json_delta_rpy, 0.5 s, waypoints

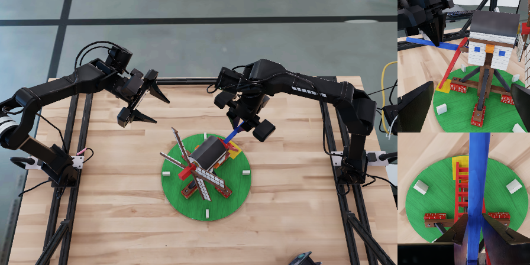R 103 -91 166, -17 16 -97, -70 -71 0, 11. L 142 141 216, -45 -85 -27, -89 46 0, 70. Camera -297 26 1022, 41 0 -91, -1 -100 -1

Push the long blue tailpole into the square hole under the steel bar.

{"right": {"position": {"x": -14.0, "y": 13.1, "z": -0.1}, "rotation": {"roll": 0.7, "pitch": 0.3, "yaw": -0.6}, "grip": 0.00}, "left": {"position": {"x": 0.5, "y": -0.8, "z": 0.1}, "rotation": {"roll": 0.0, "pitch": -0.1, "yaw": 0.0}, "grip": 0.88}}
